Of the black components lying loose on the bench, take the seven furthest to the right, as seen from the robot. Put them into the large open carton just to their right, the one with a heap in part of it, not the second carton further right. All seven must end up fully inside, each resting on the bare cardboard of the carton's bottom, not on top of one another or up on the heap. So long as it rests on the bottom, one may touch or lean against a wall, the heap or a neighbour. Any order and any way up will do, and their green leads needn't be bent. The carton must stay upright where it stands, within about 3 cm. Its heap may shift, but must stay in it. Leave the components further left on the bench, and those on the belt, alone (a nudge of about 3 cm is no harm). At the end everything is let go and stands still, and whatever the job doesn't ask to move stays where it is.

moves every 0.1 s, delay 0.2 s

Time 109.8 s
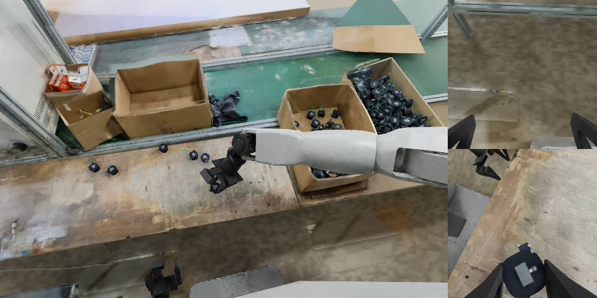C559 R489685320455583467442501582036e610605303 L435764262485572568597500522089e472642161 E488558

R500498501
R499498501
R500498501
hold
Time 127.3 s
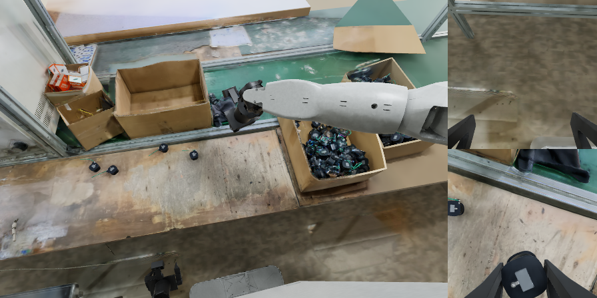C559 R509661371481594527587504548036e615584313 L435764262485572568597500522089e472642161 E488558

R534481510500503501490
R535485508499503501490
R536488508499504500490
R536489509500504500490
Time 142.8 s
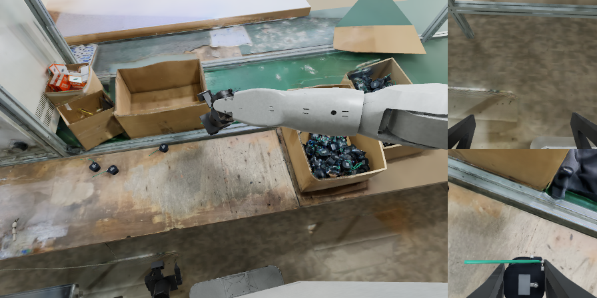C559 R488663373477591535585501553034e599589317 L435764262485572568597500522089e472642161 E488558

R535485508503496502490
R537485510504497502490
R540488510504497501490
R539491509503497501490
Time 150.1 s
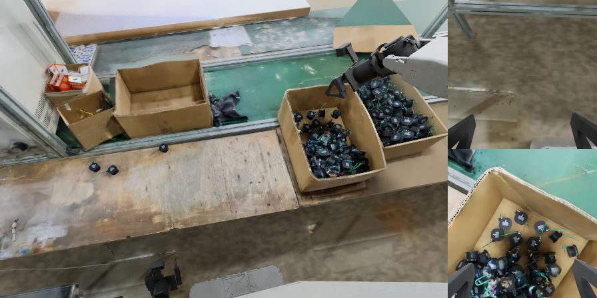C559 R592638395469587537577501564089e660566282 L435764262485572568597500522089e472642161 E488558

hold
hold
hold
hold
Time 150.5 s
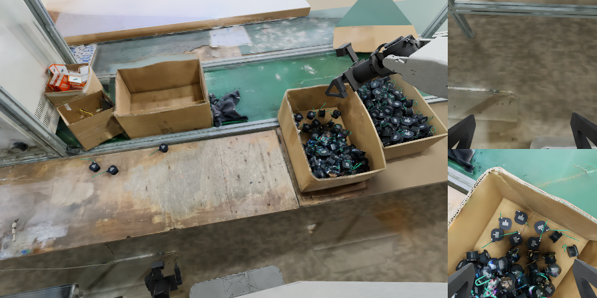C559 R592638395469587537577501564089e659566282 L435764262485572568597500522089e472642161 E488558

done
